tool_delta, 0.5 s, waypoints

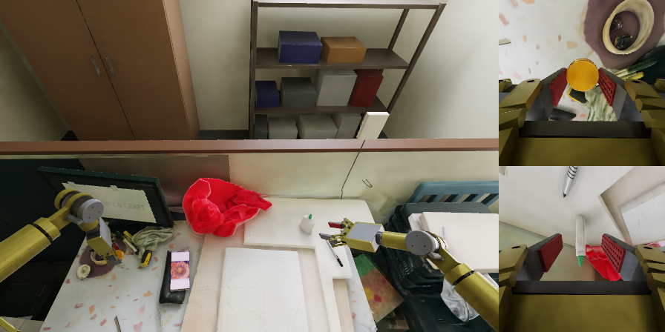R 318 835 466, -55 67 50, -68 -1 -73, 59. L -483 884 382, 0 100 -1, -45 1 89, 45. Base. Camera 983, 1 72 70, 100 -2 0

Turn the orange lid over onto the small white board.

R503495491501501500501 L497496496501499500495 B500500498
